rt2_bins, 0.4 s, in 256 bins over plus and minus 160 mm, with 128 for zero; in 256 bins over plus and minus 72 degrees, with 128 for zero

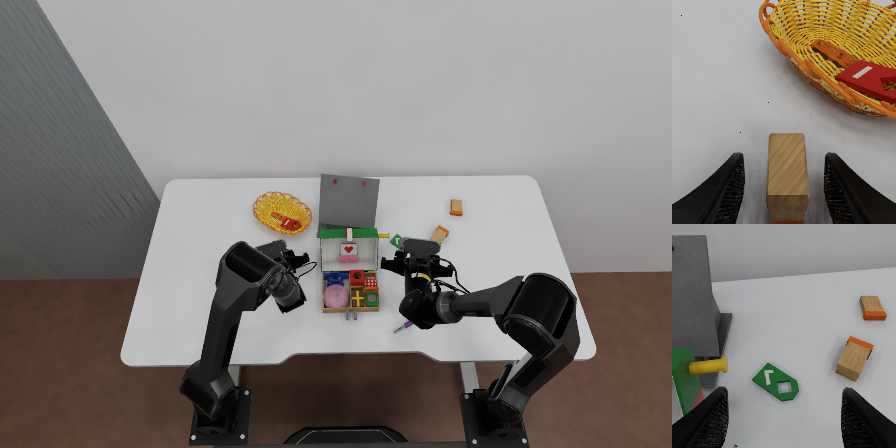R 328 -144 164, 88 -9 -47, -11 -99 -3, 53. L 390 216 32, 81 31 -50, 36 -93 -1, 44. Camera -156 42 1027, 54 0 -84, 1 -100 0

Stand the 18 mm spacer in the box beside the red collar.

0 128 128 128 128 128 128 123 128 128 128 128 128 128 142
